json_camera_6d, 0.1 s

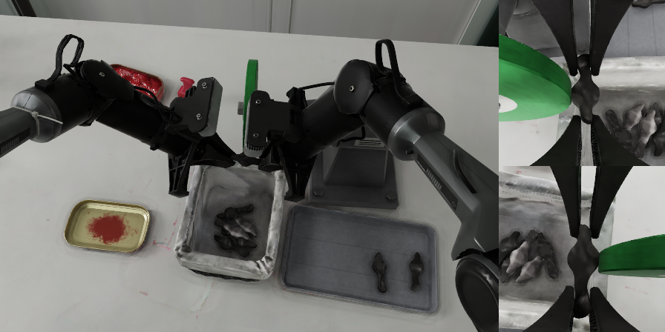R 28 -9 698, -48 34 81, 5 -91 41, 11. L -36 -12 700, 71 35 62, -9 91 -41, 6. Camera 724, 0 -53 -85
{"right": {"position": [0.028, -0.009, 0.698], "rotation": [-0.878, -0.240, -0.415, 0.054, -0.910, 0.411], "gripper": 0.011}, "left": {"position": [-0.036, -0.012, 0.700], "rotation": [0.701, -0.233, -0.674, -0.090, 0.909, -0.408], "gripper": 0.006}}

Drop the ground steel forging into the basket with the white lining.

{"right": {"position": [0.027, 0.005, 0.692], "rotation": [-0.878, -0.233, -0.418, 0.053, -0.915, 0.399], "gripper": 0.023}, "left": {"position": [-0.037, 0.002, 0.693], "rotation": [0.699, -0.223, -0.679, -0.090, 0.915, -0.392], "gripper": 0.000}}
